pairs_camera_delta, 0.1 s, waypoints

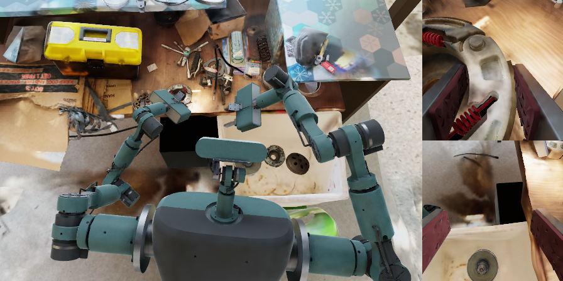R 62 -88 1077, -63 25 74, 3 -94 34, 57. L -104 -163 1202, 49 -27 83, 73 64 -22, 29. Camera 1100, 1 -35 -94

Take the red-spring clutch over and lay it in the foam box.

R: position x=+2 y=+2 z=+1 rotation rx=-0.4 ry=+0.1 rz=+0.2 grip=-1 | L: position x=+17 y=+17 z=-40 rotation rx=+0.1 ry=+2.1 rz=+6.2 grip=-29
